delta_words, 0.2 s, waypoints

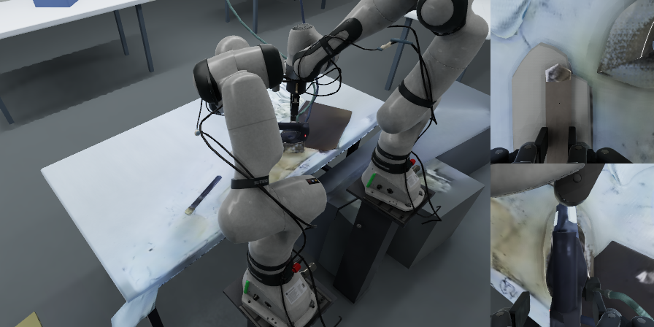R 190 781 1143, 0 100 0, 9 0 100, 64. L 4 929 1123, 0 100 0, 84 0 -55, 24. Camera 950, 0 68 74, 100 0 0

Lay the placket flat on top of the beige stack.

R down 1 tipaway 0 close 1 L right 0 tipaway 0 close 19
